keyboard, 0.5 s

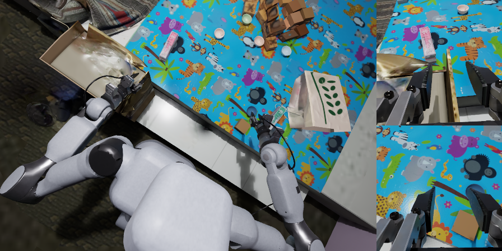R 464 897 146, 15 75 65, 97 0 -22, 41. L -143 930 339, 48 54 69, 82 0 -58, 38. Camera 1253, 11 99 9, 99 -11 0

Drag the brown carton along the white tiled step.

R> x1 L> f24 x6
